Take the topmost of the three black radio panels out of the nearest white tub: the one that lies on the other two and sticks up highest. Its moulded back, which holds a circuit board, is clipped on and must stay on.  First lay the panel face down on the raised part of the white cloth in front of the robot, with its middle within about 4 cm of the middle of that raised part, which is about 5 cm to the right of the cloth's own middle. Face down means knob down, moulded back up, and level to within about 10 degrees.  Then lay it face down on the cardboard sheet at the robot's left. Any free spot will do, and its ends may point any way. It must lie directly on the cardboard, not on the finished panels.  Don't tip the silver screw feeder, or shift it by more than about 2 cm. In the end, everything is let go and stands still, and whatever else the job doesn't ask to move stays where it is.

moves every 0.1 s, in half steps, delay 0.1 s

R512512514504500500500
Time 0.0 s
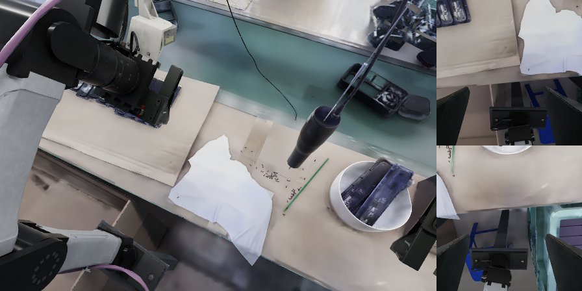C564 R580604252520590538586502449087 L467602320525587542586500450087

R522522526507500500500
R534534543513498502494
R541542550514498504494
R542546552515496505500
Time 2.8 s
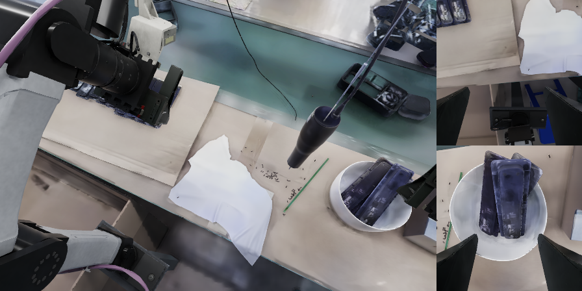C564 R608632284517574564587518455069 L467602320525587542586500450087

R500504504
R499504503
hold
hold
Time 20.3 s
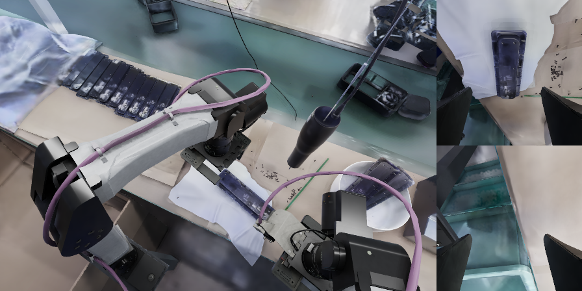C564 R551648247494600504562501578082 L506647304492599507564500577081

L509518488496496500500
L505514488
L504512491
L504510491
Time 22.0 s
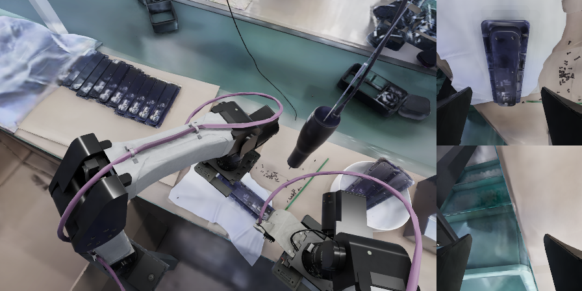C564 R551648247494600504562501578082 L513659299493600505565501576081

L510540490
L506536494500500500500
L502524496
L499520498
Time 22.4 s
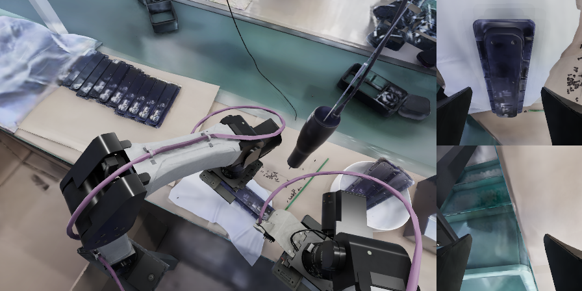C564 R551648247494600504562501578082 L514666297493600505565501576081

L497518499
L497520499
L497520499
L497518499
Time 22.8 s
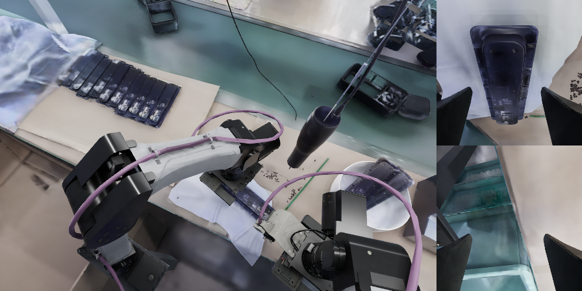C564 R551648247494600504562501578082 L514669297493600505565501576081

L496518500
L497516502
L498510501
L498504501
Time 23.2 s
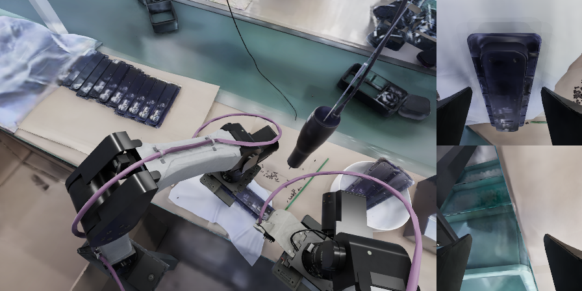C564 R551648247494600504562501578082 L514672297493600505565501576081

hold
hold
L498500501500500500460
L498500501500500500460
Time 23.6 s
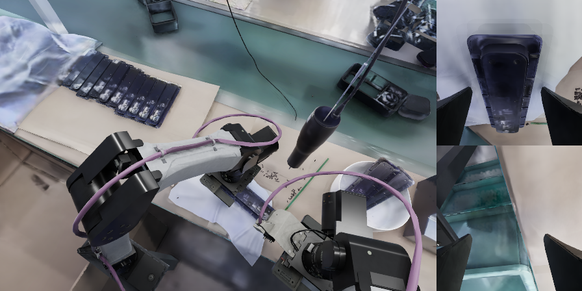C564 R551648247494600504562501578082 L514672297493600505565501576062

L498500501500500500460
L498500501500500500460
L498500501500500500460
L498500501500500500460
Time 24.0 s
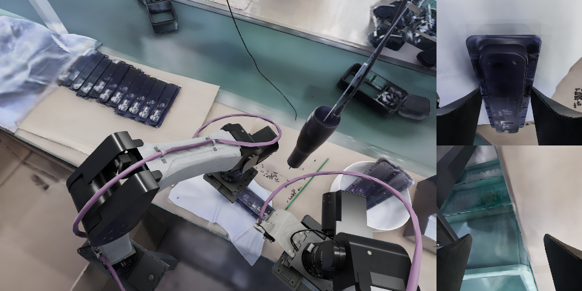C564 R551648247494600504562501578082 L514672297493600505565501576055

L498486501
L498474501
L493452508
L487430514
L476428535505496493490
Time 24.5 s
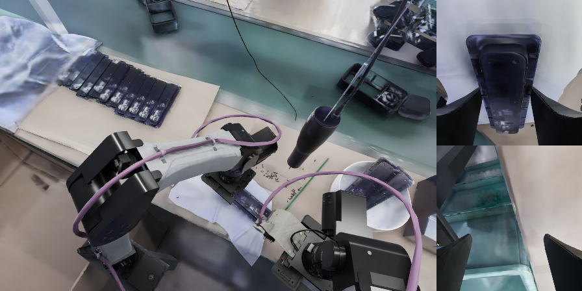C564 R551648247494600504562501578082 L510670295487599501565508576055

L461432553511494487490
L457442553511494487490
L444456544508496493490
L431468537505498497490
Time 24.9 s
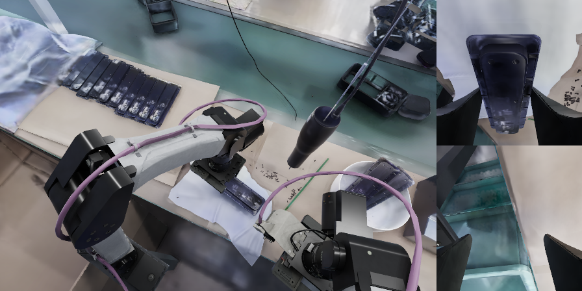C564 R551648247494600504562501578082 L504664303492600503560503580055

L421470539503496498490
L418468543505496497490
L420470542508498498490
L419472540506500499490
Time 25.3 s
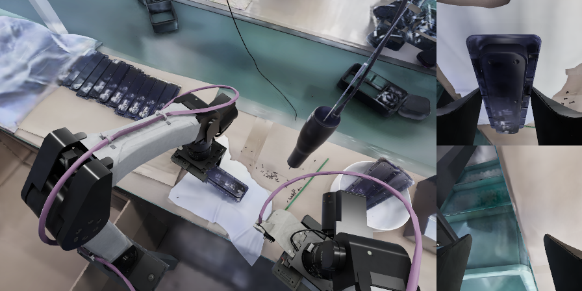C564 R551648247494600504562501578082 L491663310491600502555503583055

L419476540506500499490
L418478543506500499490
L417480541506500499490
L420482542509500499490
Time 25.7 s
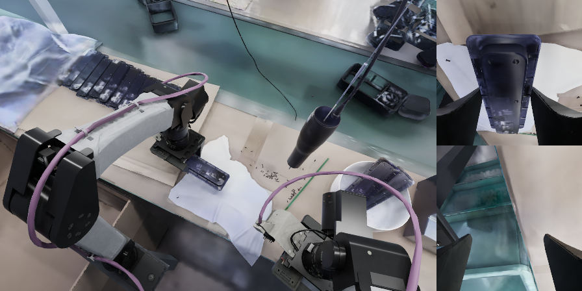C564 R551648247494600504562501578082 L477662316491600500550504586055

L419484540509500499490
L420484542509500499490
L419486544509498499490
L420490546507500500490
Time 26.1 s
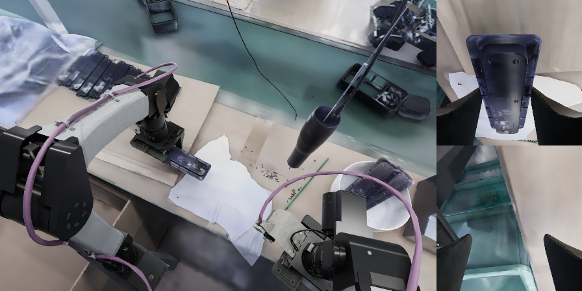C564 R551648247494600504562501578082 L464663322492600500546504589055

L421494548507500500490
L422498552505500501490
L422496557507498500490
L426494559509500499490
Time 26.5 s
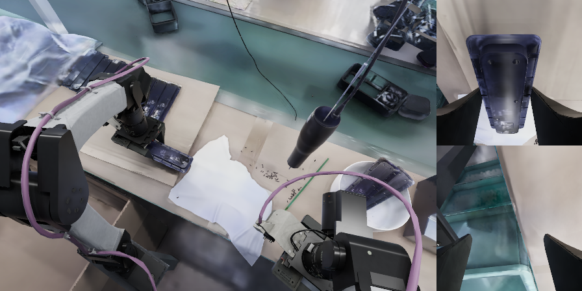C564 R551648247494600504562501578082 L451665327492600499541505591055

L436502553509500499490
L448508546507502500490
L460510539507502500490
L475512533507504500490
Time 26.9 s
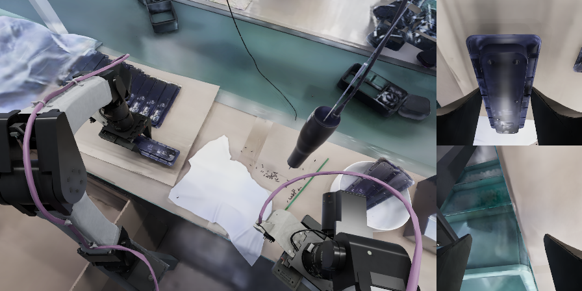C564 R551648247494600504562501578082 L442669332492600498539504592055

L485510527507504500490
L493508520507504500490
L494510513
L494508506
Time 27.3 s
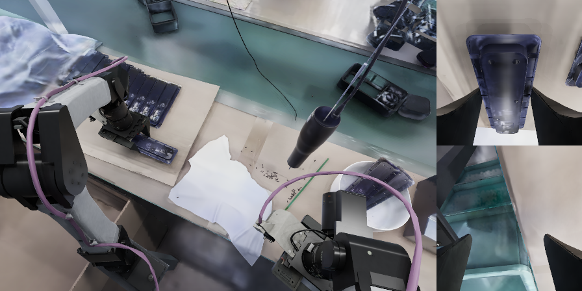C564 R551648247494600504562501578082 L441671335492600503540501592055

L495512499
L494514501
L495516503
L494512501
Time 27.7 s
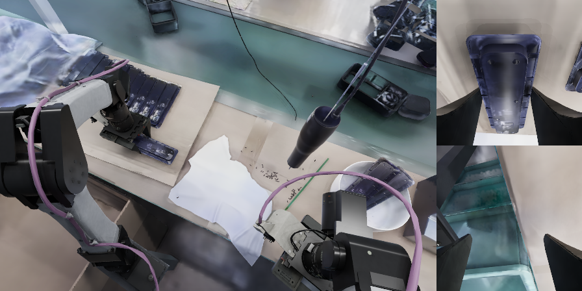C564 R551648247494600504562501578082 L441674335492600502540501592055

L496506500
L496502500
L494502501
L494502501
L494502501
L496502500
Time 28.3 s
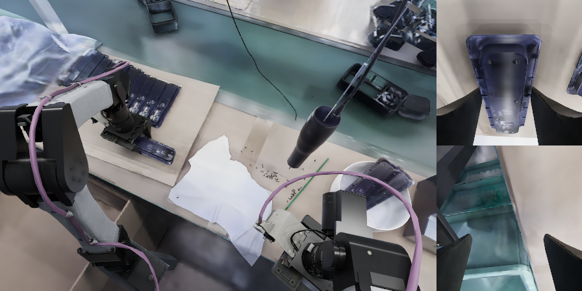C564 R551648247494600504562501578082 L441674335493600502541501591055

L496502500
L496502500
L496502500
L496502500
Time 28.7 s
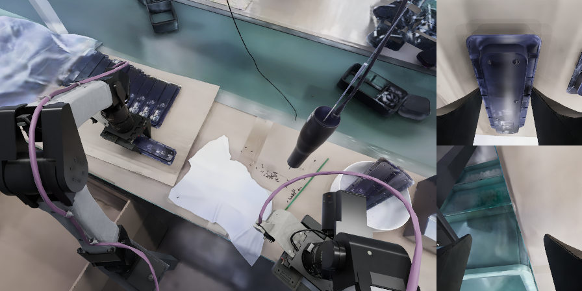C564 R551648247494600504562501578082 L441674335493600503541501591055

L496502500
L496502500499498503514
L496502500499498503511
L496502500499498503509
hold
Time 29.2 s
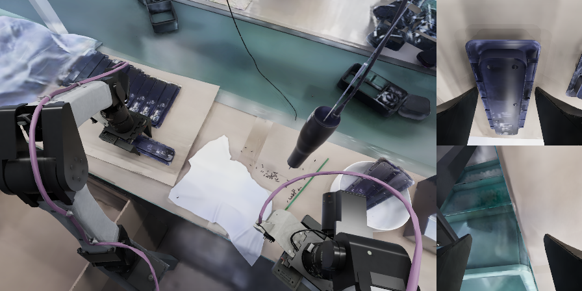C564 R551648247494600504562501578082 L441675335493600503541500591066

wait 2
L499492498498500501508
L499486498498500501508
L500476504500500500517
L502466508503500501512
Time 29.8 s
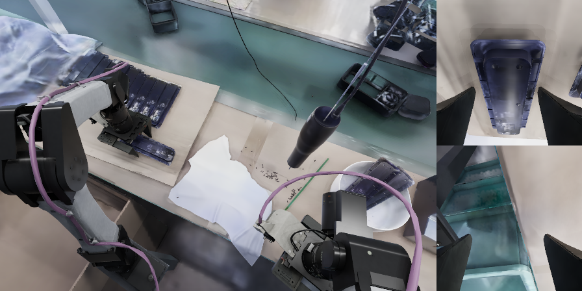C564 R551648247494600504562501578082 L440675334492600500540503591078

L504450514506500499506
L506436522511500498500
L497412532513500499500
L490392536515500498500
